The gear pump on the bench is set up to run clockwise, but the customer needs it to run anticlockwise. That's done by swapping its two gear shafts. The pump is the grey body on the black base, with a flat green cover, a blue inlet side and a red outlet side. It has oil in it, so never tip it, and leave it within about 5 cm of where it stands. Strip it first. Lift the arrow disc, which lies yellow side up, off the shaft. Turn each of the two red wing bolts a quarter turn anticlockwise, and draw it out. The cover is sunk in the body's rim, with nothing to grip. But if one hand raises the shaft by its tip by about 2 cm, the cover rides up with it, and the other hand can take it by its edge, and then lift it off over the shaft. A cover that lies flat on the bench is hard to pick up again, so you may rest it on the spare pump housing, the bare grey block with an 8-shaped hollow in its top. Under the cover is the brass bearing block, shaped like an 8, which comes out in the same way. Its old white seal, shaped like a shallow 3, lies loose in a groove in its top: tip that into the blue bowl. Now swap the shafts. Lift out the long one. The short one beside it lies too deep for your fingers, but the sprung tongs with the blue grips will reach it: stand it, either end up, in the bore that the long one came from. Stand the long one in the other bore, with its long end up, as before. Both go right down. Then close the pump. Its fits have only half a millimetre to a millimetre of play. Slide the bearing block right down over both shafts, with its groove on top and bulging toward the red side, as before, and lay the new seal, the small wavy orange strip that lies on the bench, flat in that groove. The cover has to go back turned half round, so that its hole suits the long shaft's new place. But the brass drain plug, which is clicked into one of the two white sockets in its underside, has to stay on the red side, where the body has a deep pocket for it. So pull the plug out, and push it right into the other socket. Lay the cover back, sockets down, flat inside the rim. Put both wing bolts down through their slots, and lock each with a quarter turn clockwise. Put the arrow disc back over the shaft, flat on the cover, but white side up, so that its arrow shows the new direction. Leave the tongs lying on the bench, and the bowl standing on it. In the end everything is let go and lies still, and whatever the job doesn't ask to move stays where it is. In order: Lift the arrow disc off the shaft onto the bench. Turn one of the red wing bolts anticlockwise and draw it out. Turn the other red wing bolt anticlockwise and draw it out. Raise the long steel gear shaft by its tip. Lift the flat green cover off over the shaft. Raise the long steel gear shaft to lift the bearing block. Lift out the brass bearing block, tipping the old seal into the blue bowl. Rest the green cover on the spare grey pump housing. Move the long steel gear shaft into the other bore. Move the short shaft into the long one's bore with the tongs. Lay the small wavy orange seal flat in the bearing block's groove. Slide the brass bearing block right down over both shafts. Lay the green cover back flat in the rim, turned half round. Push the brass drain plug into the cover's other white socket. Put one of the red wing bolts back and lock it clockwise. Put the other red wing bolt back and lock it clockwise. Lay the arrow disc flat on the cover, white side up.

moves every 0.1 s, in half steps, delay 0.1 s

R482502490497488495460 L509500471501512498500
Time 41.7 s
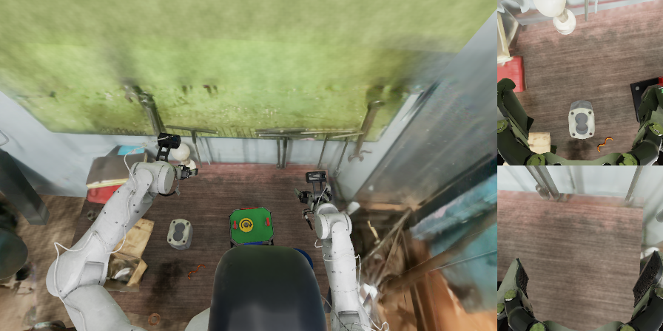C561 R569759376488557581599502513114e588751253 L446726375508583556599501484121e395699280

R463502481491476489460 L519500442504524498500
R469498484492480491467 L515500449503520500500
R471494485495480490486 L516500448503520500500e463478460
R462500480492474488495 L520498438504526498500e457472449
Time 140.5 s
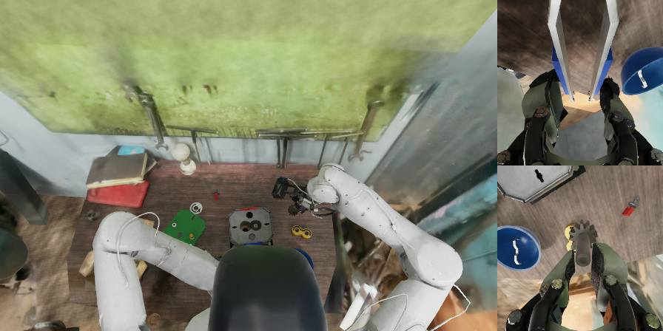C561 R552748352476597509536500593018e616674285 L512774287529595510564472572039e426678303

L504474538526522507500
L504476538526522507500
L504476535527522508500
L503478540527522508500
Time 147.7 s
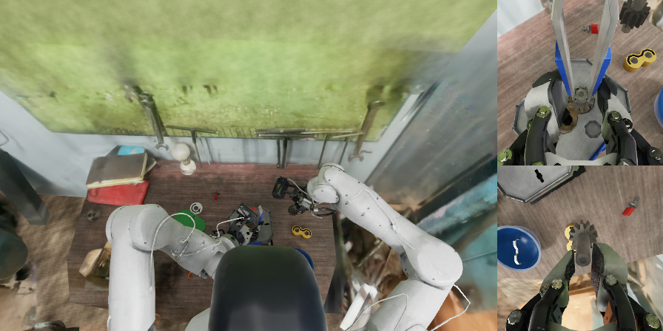C561 R552748352476597509536500593018e616674285 L516757341557545569577501436034e443657302

L484466500
L469482496
L470496495
L479498497
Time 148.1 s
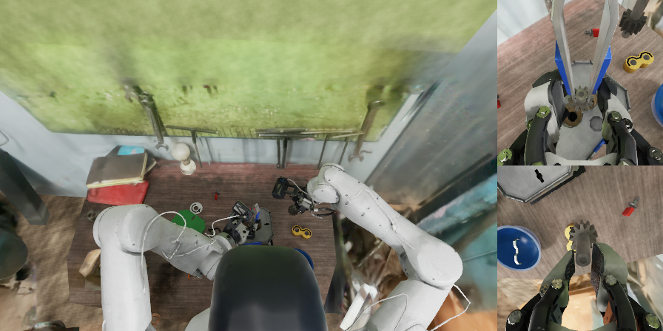C561 R552748352476597509536500593018e616674285 L512753341557545569577501436034e439653300

L480498498
L479500500
L483500498e480502498
L486500498e481502497
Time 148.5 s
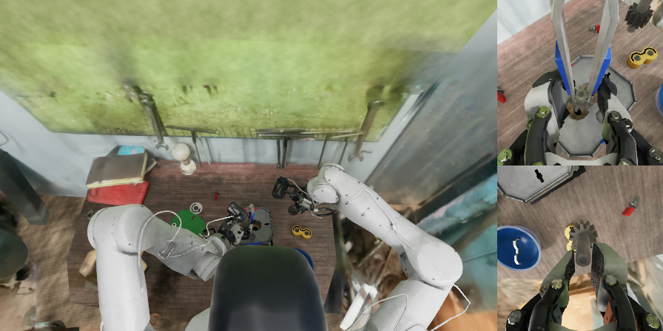C561 R552748352476597509536500593018e616674285 L509753341557544569577501436034e437653300

L489502498
L494504498
L496508499
L496510499
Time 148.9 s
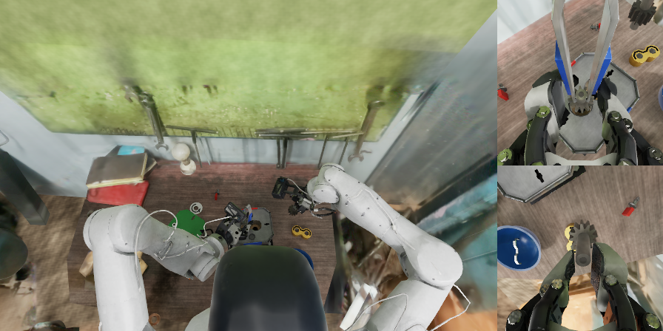C561 R552748352476597509536500593018e616674285 L507754340557544569577501436034e435654300

L497506500
hold
hold
hold
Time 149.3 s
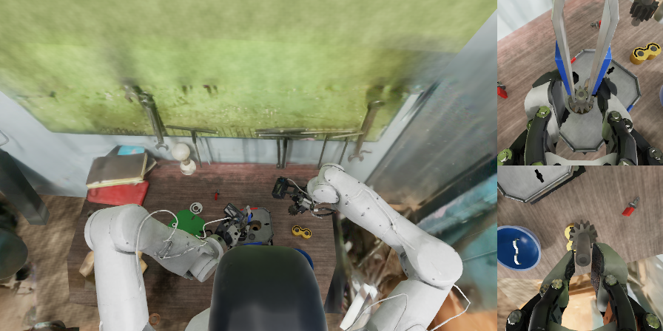C561 R552748352476597509536500593018e616674285 L506755340557544569577501436034e435655300

hold
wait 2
L499504502
L497508500498500499490
L498512499
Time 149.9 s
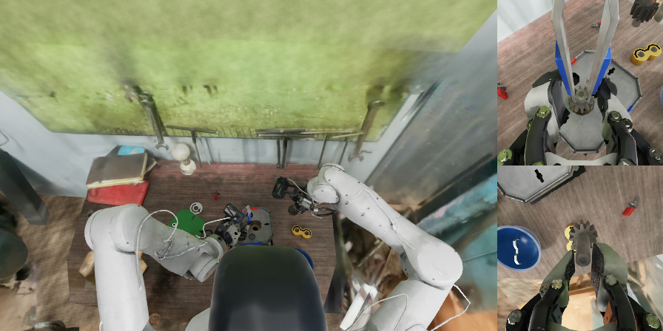C561 R552748352476597509536500593018e616674285 L506755340557544569577500436034e435655300

L498508499
hold
L501502498
L501504498
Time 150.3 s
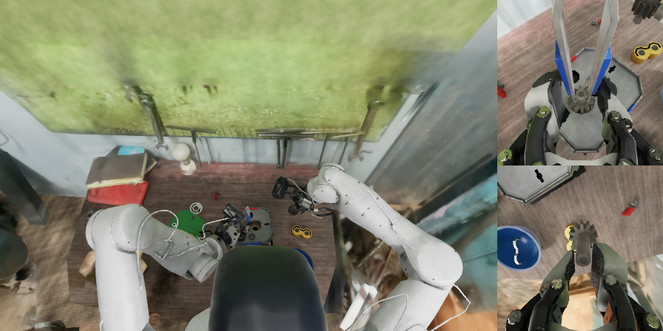C561 R552748352476597509536500593018e616674285 L506757340557544569577500436034e435656301

L502506501
L500504503
L500504500
L500504497
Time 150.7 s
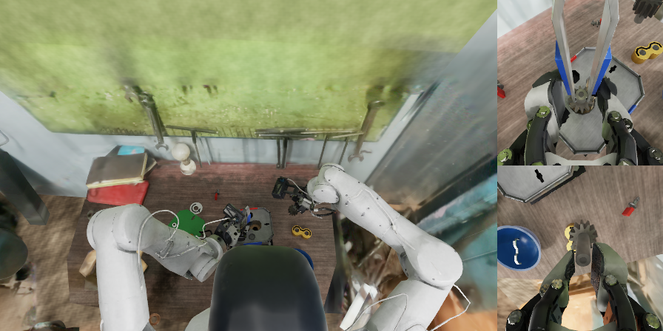C561 R552748352476597509536500593018e616674285 L506757341557544569577500436034e435657301

L500504497
L501504498
L501506498
L500508500
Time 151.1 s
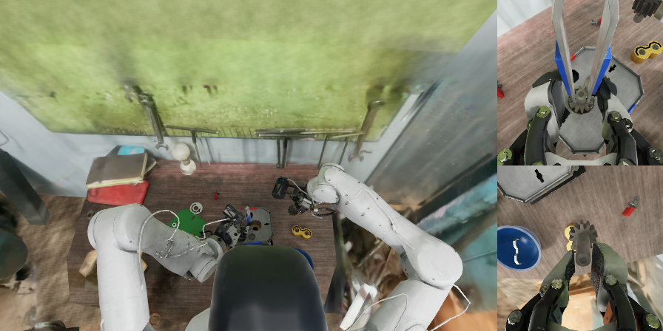C561 R552748352476597509536500593018e616674285 L506758340558544569577500436034e436658301

L500512500
L500514500
L498514499
L500508500
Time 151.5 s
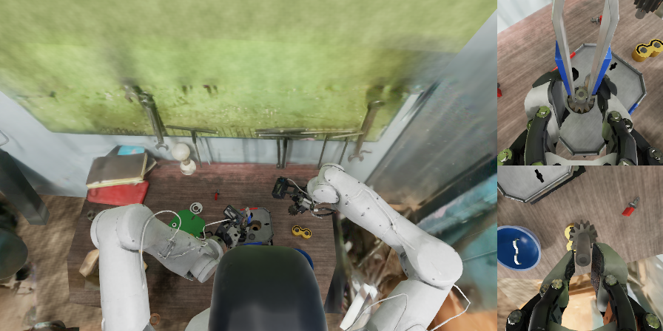C561 R552748352476597509536500593018e616674285 L506760340558544569577500436034e436660302

L500508500
L500512500
L498514499e493518505
L498510499e493514502
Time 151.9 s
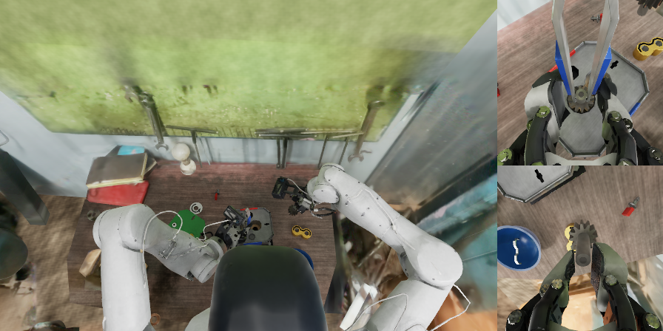C561 R552748352476597509536500593018e616674285 L506762340558544569577500436034e436661303

L499508502
L499510502
L500514500
L498512499
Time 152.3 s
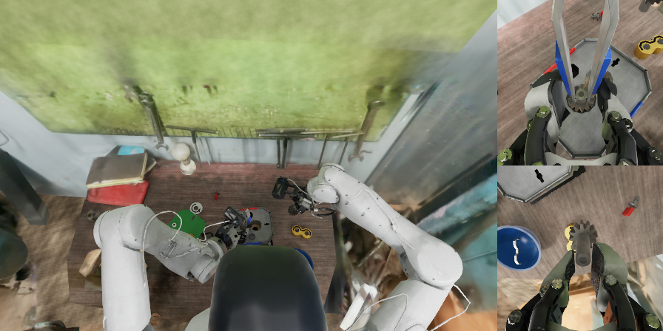C561 R552748352476597509536500593018e616674285 L506764340558544569577500436034e436664303

L500508500
L499508502
L497508500
L497508497
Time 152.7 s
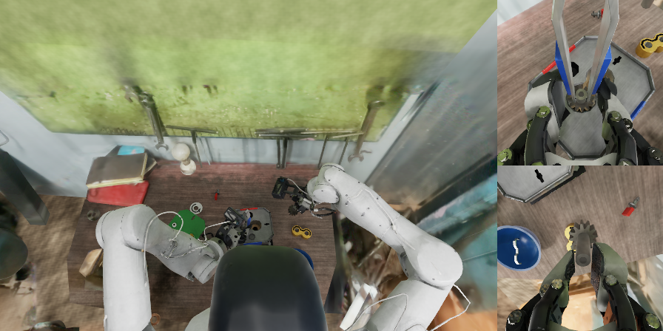C561 R552748352476597509536500593018e616674285 L506765340558544569577500436033e436665304

L500510497
L501512498
L500510500
L499508502
